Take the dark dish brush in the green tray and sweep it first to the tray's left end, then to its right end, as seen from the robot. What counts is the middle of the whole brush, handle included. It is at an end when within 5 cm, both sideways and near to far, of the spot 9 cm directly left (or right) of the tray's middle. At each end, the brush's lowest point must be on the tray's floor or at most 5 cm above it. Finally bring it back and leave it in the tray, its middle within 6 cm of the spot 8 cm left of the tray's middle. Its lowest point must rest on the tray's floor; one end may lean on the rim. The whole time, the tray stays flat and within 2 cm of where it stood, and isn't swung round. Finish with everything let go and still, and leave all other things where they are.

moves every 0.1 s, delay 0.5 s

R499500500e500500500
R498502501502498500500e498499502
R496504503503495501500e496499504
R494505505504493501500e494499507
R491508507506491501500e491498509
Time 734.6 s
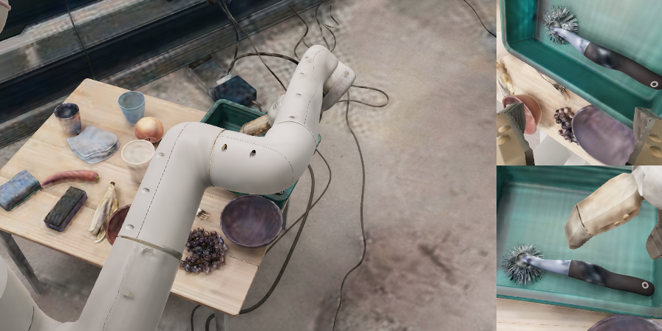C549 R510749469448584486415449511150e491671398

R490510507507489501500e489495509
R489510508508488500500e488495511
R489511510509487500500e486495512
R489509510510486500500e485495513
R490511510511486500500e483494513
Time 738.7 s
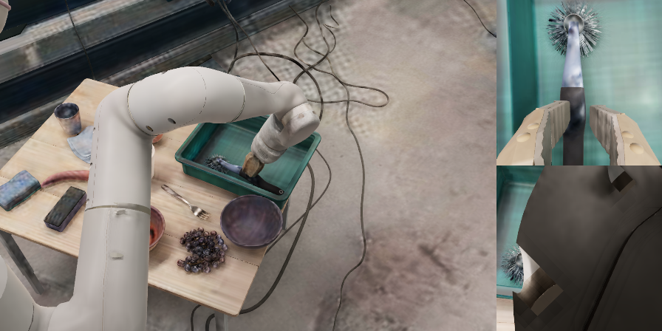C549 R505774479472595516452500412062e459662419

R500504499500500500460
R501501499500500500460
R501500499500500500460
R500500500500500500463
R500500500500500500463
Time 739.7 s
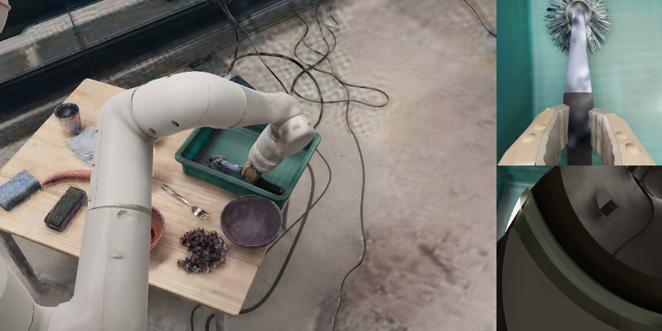C549 R503782479472595515452500412038e458665421

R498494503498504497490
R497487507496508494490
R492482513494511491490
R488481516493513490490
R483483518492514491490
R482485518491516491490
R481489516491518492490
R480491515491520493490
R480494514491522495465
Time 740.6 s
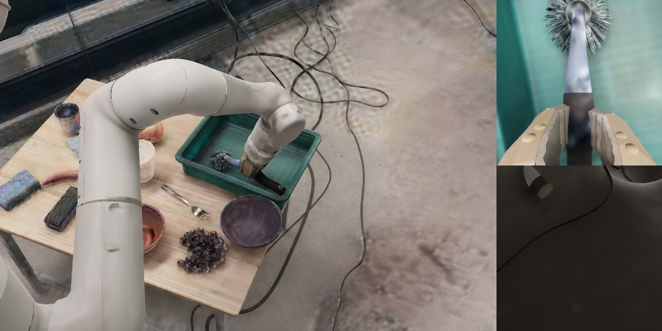C549 R504777480483598512439499421038e448663424

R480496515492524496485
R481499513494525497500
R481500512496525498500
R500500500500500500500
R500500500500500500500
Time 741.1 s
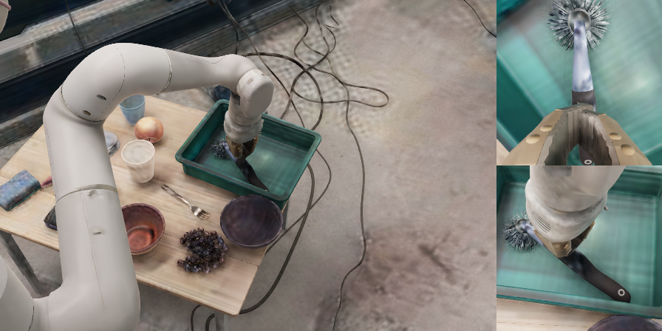C549 R498770487499600499414498449008e426668432

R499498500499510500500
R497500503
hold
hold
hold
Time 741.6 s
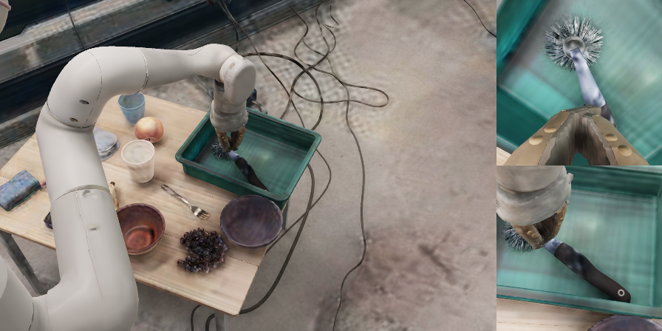C549 R493769490501600492403499477000e417677436

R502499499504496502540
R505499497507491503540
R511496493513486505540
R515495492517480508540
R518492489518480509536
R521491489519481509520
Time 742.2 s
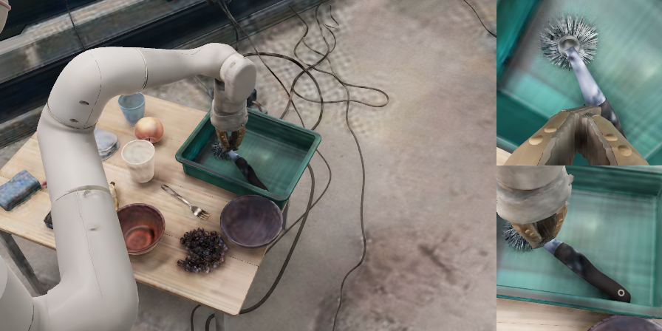C549 R492769490500600492402499480006e419676435

R518490490515486507506
R517490490510492505500
R508503496505496502500
R504515500
R499521502
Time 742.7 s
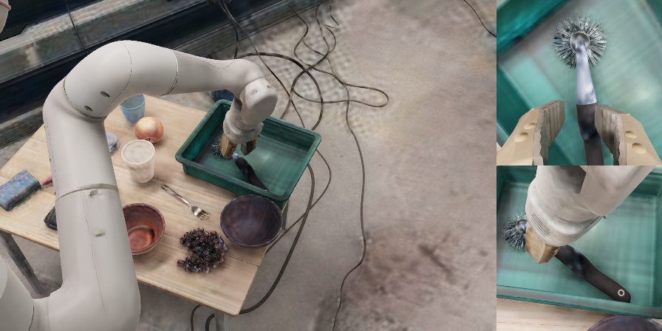C549 R496768488487598515415497447076e431661429

R499522502
R500520502
R500519501
R500516501
R500514501
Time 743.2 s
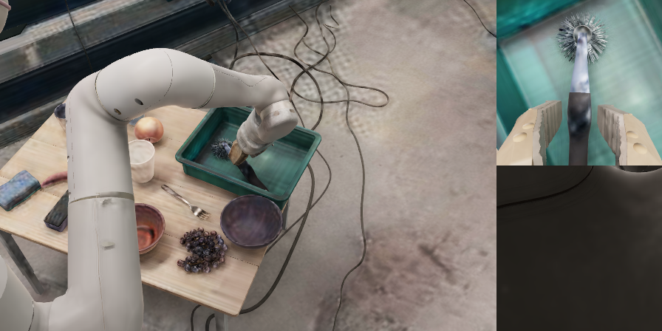C549 R500769486479595525422500437079e446656422

R500511501
R500508501
R501504501501500500460
R501501501501500500460
R501500500500500500460
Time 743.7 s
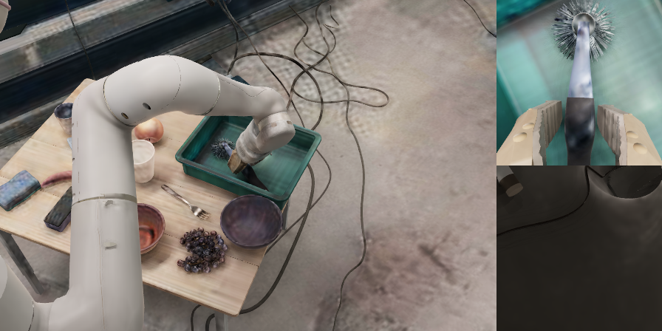C549 R499779487479595525422500437079e447661424

R501499500500500500460
R500499500500500500461
R500499500500500500462
R500499500500500500462
hold
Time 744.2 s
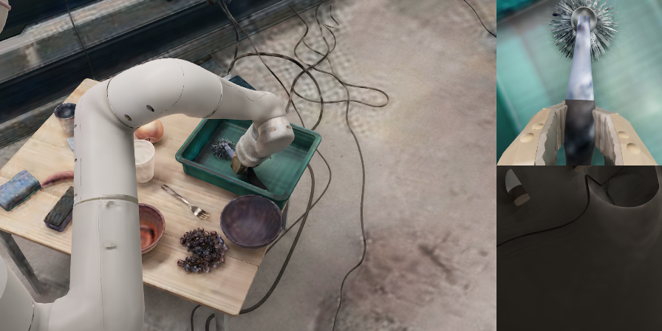C549 R499782488479595525423500437043e448663425

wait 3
R500492505496503497490
R500484510491506494490
R492482516489508493490
R488484517488510492490
R486486515487513492490
R484489515487516493490
R483494512488519495490
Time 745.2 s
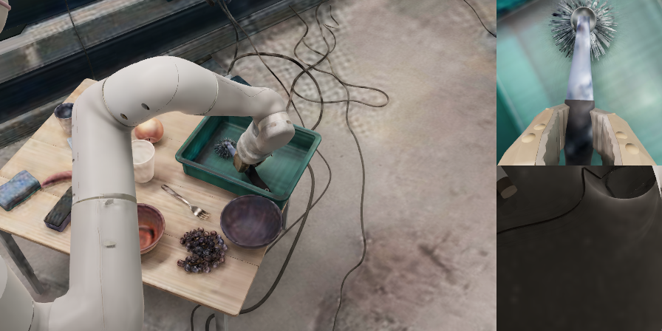C549 R501779488483596522419499441039e444664426

R483497510490521497490
R483499507492523498490
R482501506494523499490
R481502505496523500490
R482502504497523500490
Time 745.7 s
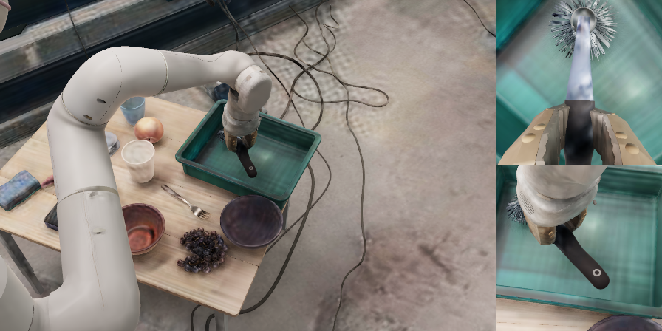C549 R497770493497600502406498467039e425673434

R483503503498521500490
R484504503499519500490
R487503501499516500490
R490503501499512500490
R495502500500506500490
